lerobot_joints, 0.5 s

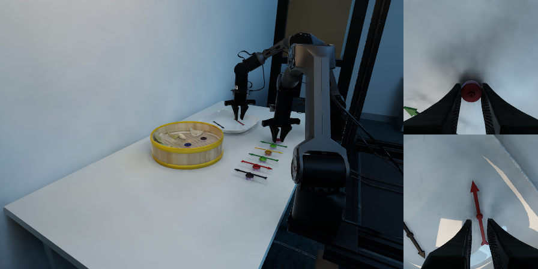R joints 6 117 -80 -1 57 58, 387 -253 32, 0 -1 -100, -77 -63 0, 19. L joints -67 126 -93 -1 55 -15, 170 -123 18, 5 -8 -100, -79 -61 1, 23. Camera -8 784 399, 46 -80 -38, -87 -50 0
{"right_j1.pos": 6.4, "right_j2.pos": 117.4, "right_j3.pos": -79.8, "right_j4.pos": -1.5, "right_j5.pos": 56.7, "right_j6.pos": 57.9, "right_grip.pos": 20, "left_j1.pos": -67.1, "left_j2.pos": 126.0, "left_j3.pos": -93.4, "left_j4.pos": -0.8, "left_j5.pos": 54.6, "left_j6.pos": -14.8, "left_grip.pos": 23}

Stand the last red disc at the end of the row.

{"right_j1.pos": 6.2, "right_j2.pos": 117.4, "right_j3.pos": -79.9, "right_j4.pos": -1.0, "right_j5.pos": 56.7, "right_j6.pos": 57.5, "right_grip.pos": 21, "left_j1.pos": -67.5, "left_j2.pos": 125.9, "left_j3.pos": -92.8, "left_j4.pos": 0.0, "left_j5.pos": 53.7, "left_j6.pos": -15.6, "left_grip.pos": 19}
